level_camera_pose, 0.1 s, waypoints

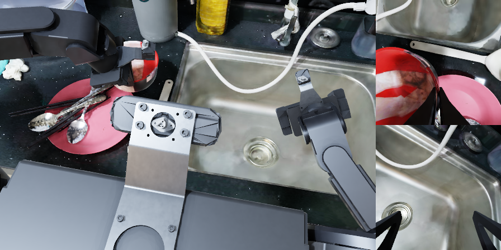R 286 627 454, 17 61 77, 91 -39 11, 99. L -129 546 460, 33 93 18, 1 18 -98, 5. Camera 660, 0 84 54, 100 0 0
R572657364517561577591461511099 L468636365533593518501518402005

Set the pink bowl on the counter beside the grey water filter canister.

L471641374534593516499517402000
